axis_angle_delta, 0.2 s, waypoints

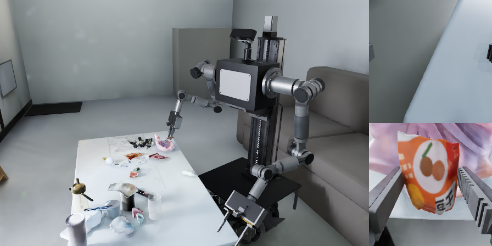R 251 -500 93, 27 -10 -96, -34 -94 0, 40. L 585 382 33, 73 -1 -69, 2 -100 4, 92. Base. Camera 1289 992 862, -58 -74 -34, -79 62 0

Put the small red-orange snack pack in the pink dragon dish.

right position: 0.2 0.5 0.0; rotation: 0.63 -0.39 0.67 0.5; gripper: 3.6
left position: 0.0 0.0 0.0
base: 0.0 0.0 0.0
